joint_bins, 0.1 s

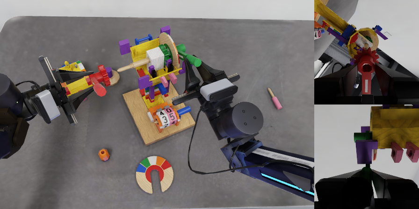R joints 32 86 33 68 7 -2, 375 -89 280, 88 42 23, -43 90 1, 18. L joints 1 80 35 46 62 53, 346 149 236, 48 -88 -2, 55 28 79, 30. Camera 8 -2 700, 51 -2 -86, 0 -100 2

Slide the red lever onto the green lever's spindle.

128 128 128 128 128 128 0 125 130 129 130 126 128 0
